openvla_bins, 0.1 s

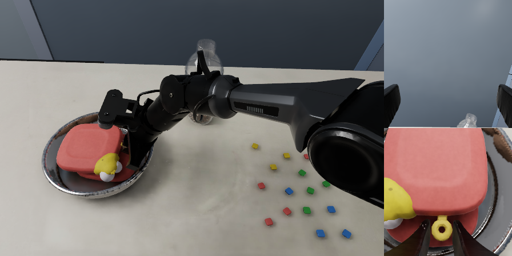R -143 37 578, -57 43 70, 11 -80 58, 21. L -230 -103 238, 30 -86 41, 90 11 -41, 100. Camera 509, 4 -68 -73

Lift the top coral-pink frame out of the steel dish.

129 120 121 128 131 136 0 128 128 128 128 128 128 255
